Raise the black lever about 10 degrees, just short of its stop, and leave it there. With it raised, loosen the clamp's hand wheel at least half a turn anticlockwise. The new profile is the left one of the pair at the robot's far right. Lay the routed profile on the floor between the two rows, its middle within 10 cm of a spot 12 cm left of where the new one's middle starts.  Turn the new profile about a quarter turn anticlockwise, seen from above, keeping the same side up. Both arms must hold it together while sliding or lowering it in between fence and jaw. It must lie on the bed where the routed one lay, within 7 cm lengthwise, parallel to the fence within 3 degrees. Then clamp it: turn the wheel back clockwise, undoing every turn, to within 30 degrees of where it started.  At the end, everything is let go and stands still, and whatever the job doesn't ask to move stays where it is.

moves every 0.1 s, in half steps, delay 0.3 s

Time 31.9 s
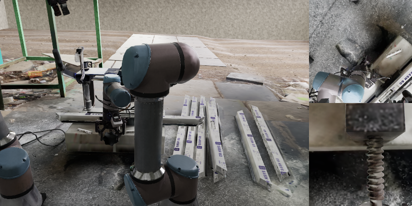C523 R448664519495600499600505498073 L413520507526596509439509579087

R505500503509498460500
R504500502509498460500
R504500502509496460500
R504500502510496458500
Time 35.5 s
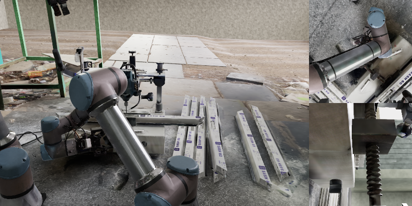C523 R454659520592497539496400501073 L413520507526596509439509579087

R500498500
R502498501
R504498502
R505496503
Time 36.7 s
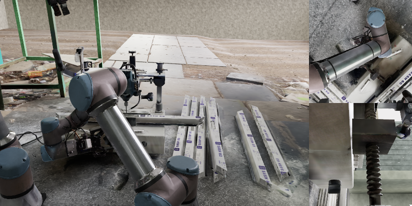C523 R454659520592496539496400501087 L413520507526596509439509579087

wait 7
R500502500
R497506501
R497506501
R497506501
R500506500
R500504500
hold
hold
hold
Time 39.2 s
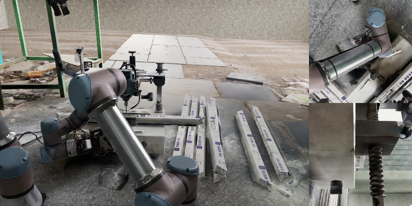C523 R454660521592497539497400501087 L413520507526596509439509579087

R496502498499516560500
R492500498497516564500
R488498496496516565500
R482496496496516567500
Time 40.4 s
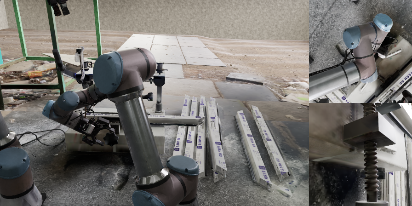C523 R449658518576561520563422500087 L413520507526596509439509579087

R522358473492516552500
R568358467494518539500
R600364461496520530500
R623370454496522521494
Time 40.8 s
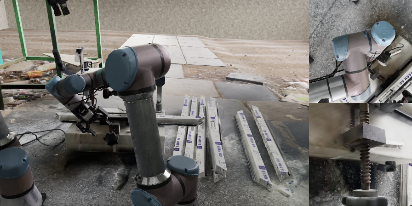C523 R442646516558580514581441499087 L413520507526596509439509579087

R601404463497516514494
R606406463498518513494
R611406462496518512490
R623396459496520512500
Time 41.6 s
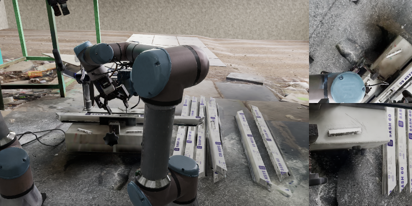C523 R466618508543590503590458487079 L413520507526596509439509579087

R623396461498518513500
R633386457498520513500
R605410465499516511500
R606408463499518511500
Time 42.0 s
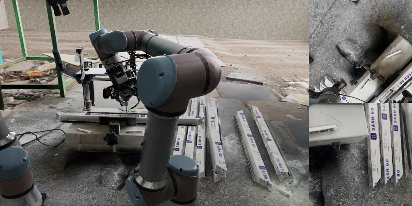C523 R479606504539592499590461481077 L413520507526596509439509579087

R609404461499518511495
R622394458499520511495
R632386454498520513493
R603410464497516510490
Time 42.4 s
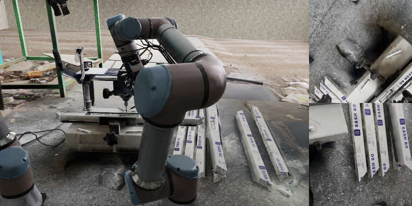C523 R495593499534594495590466474077 L413520507526596509439509579087

R606408463497516510500
R574436472499512506500
R551454479500508504500
R530474486
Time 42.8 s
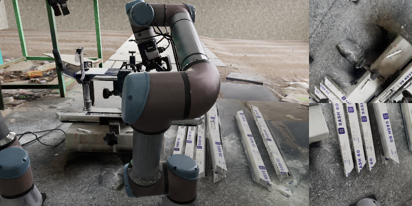C523 R508582495529595492590470467071 L413520507526596509439509579087

R515486492
R507492495
R504496497
hold
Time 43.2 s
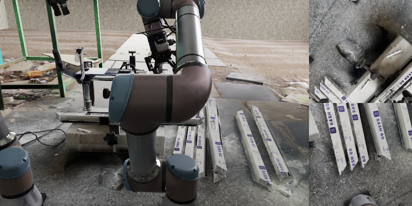C523 R515576493527596491589472464067 L413520507526596509439509579087

hold
hold
R494510517498506504500
R484536564501520512500
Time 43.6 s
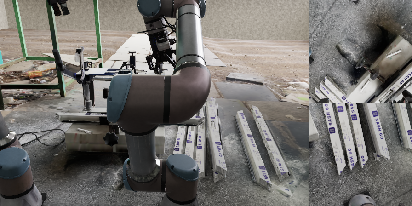C523 R516575492527596491589472464067 L413520507526596509439509579087

R471578633502542523500
R464628710504568538500
R470616686503560535500
R471658732501578543500
R482624674499560533500
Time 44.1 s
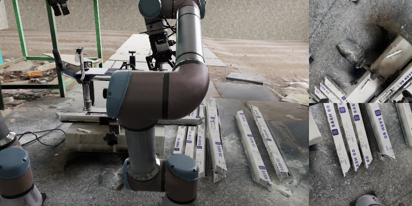C523 R514580502520597489586478454067 L413520507526596509439509579087

R488666720498580544500
R495632667497562532500
R505676708496582543500
R506638657496564534500
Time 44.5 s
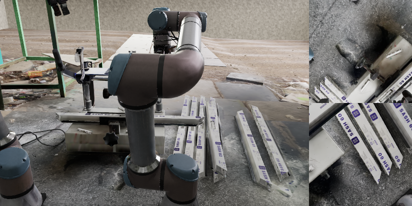C523 R510597527500599487572491431067 L413520507526596509439509579087

R517678690494580544500
R530702700490590551500
R527668661491574540500
R536674657489576544500
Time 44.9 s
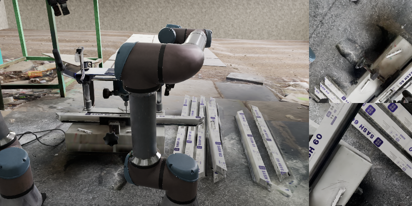C523 R510613547482598488551499414067 L413520507526596509439509579087

R537658632489570539500
R534632606490558533500
R524596572492542525500
R515560541495526515500
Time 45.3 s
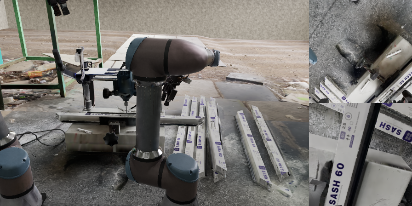C523 R514636570460591496517503401067 L413520507526596509439509579087

R507534521496514509500
R503520508498506504500
R501512503
R499508502
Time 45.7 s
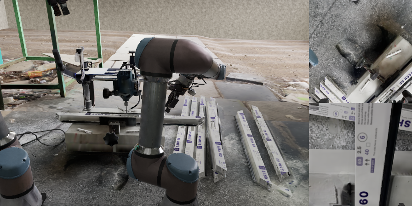C523 R517646578451587500500501400067 L413520507526596509439509579087

R500506500
hold
hold
hold
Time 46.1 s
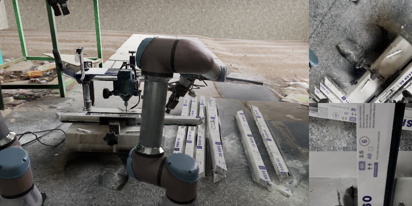C523 R517647579450587501498500400067 L413520507526596509439509579087

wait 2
R484526501
R454578497
R438604494
R445592495
R460564496
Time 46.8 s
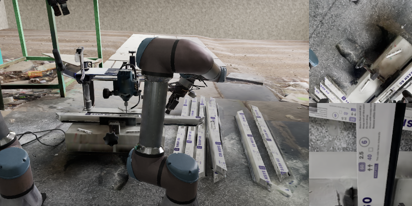C523 R516650579450587501498500400067 L413520507526596509439509579087

R477536497
R487518498
R494508499
R496504500
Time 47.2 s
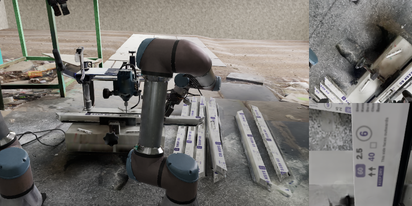C523 R511659578450587501499500400067 L413520507526596509439509579087

hold
hold
hold
R500498500500500500460
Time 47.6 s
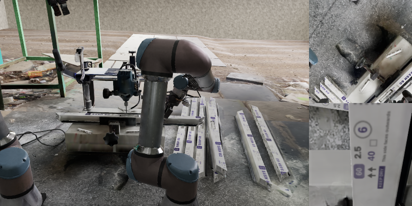C523 R510661578450587501499500400067 L413520507526596509439509579087

R502498501500500500460
R502498501500500500460
hold
R502498501500500500460
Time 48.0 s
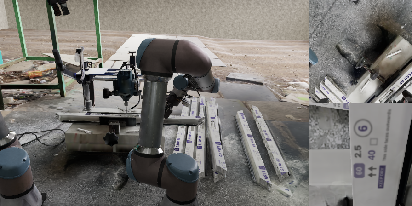C523 R509661578450587501498500400066 L413520507526596509439509579087

R502498501500500500460
R502500501500500500460
R502500501500500500460
hold
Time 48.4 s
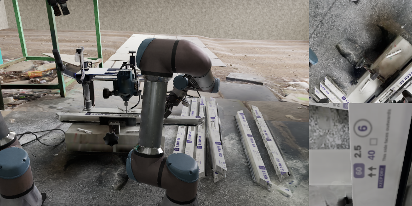C523 R509661578450587501498500400041 L413520507526596509439509579087

hold
R507500499
R512500499
R523500498
R532500498
R541500498
R546500498
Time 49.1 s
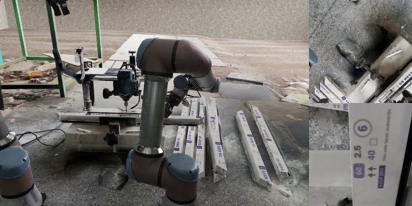C523 R510661578450587501499500400041 L413520507526596509439509579087

R547500499
R548500497
R548500497
R541500498
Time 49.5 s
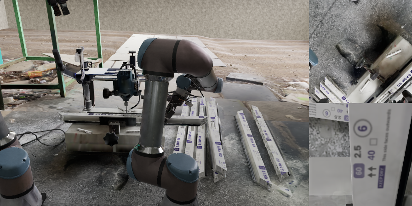C523 R515661578450587501498500400041 L413520507526596509439509579087

R541500498
R543500499
R546500498
R547500499
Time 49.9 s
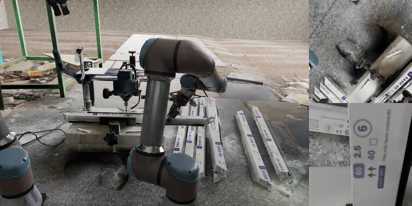C523 R521661578450587501498500400041 L413520507526596509439509579087

R548502497
R548502497
R548502497
R541500498
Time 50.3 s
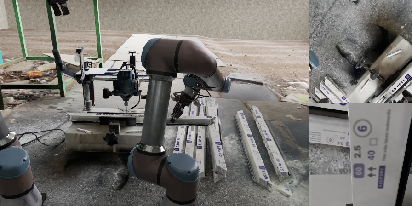C523 R526661578450587501498500400041 L413520507526596509439509579087

R541500498
R541500498
R544500497
R546500498
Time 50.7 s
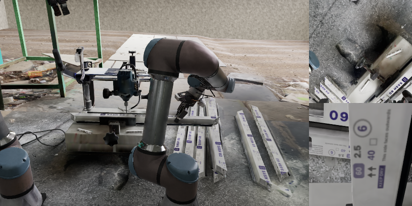C523 R532661578450587501498500400041 L413520507526596509439509579087

R547502499
R547502499
R547502499
R543500499
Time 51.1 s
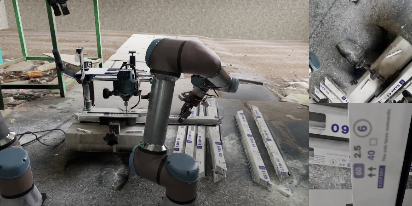C523 R538661578450587501498500400041 L413520507526596509439509579087

R539500497
R537500498
R532500498
R530500497
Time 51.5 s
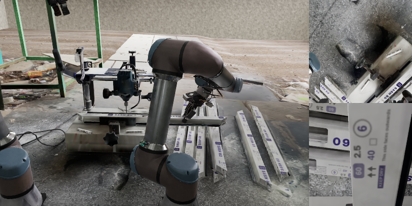C523 R542661578450587501498500400041 L413520507526596509439509579087

R528502498
R525502499
R523502498
R521500499
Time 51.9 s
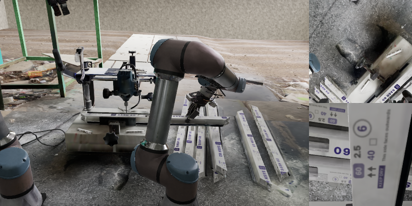C523 R547661577450587501498500400041 L413520507526596509439509579087

R519500498
R516500499
R514500498
R514502498
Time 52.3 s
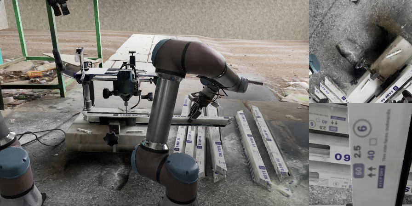C523 R550661577450587501498500400041 L413520507526596509439509579087

R512502499
R512502499
R510500498
R507500499
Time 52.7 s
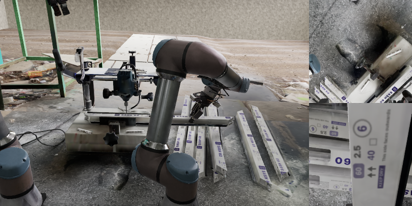C523 R552661577450587501498500400041 L413520507526596509439509579087

R507500499
R507500499
R507502499
R507502499
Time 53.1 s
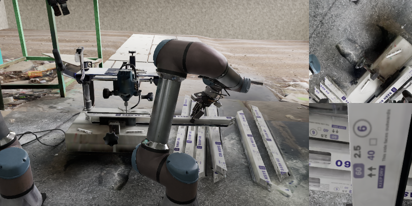C523 R553661577450587501498500400041 L413520507526596509439509579087

R507502499
R507500499
R507500499
R507500499
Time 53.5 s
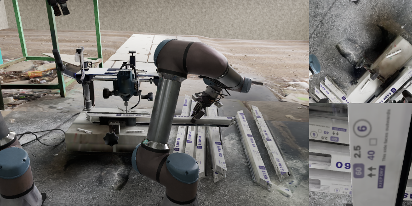C523 R554661577450587501498500400041 L413520507526596509439509579087

R505500498
R505502498
R503502499
hold
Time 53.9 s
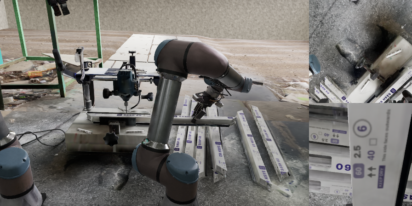C523 R555661577450587501498500400041 L413520507526596509439509579087

hold
R498500499500500500531
R498500499500500500531
R498500499500500500531
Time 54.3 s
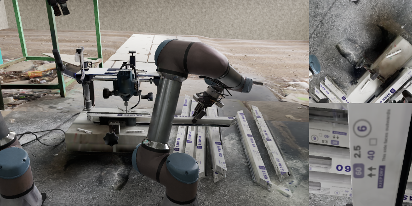C523 R555661577450587501498500400041 L413520507526596509439509579087

R498500499500500500531
R498500499500500500522
R498500499500500500507
hold
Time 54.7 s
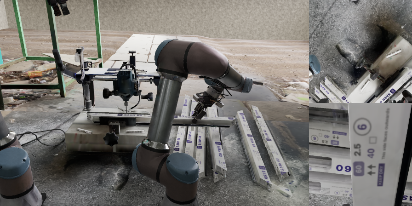C523 R555661577450587501498500400057 L413520507526596509439509579087

hold
R473500504
R405500515
R318500519
R240500515
R276500509
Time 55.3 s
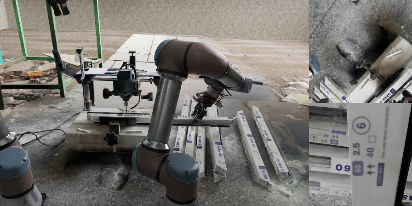C523 R554661577450587501498500400072 L413520507526596509439509579087

R266498495
R308498487
R360498488
R411500491
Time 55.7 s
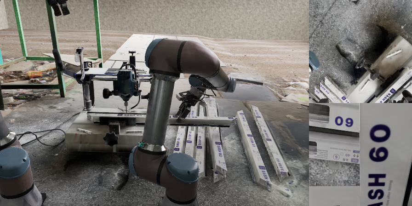C523 R527661580450587501498500400072 L413520507526596509439509579087

R452500494
R477500497
R489500499
R496500500
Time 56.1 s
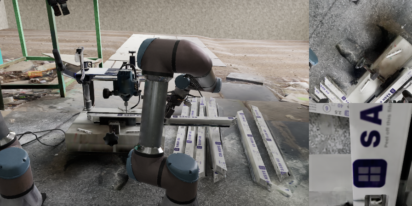C523 R511661578450587501498500400072 L413520507526596509439509579087

hold
hold
R500500500500500500460
R500498500500500500460
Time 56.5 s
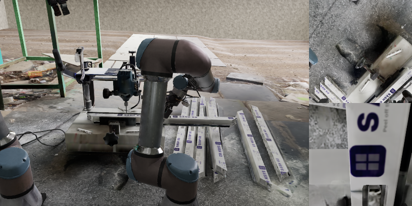C523 R509661578450587501498500400072 L413520507526596509439509579087

R500498500500500500460
hold
R500500500500500500460
R502500501500500500460
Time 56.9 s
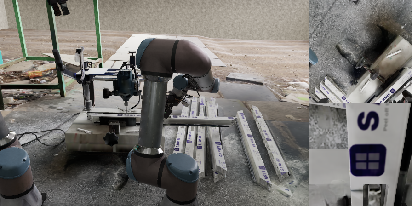C523 R509661578450587501498500400055 L413520507526596509439509579087

R502500501500500500460
R502500501500500500460
hold
hold
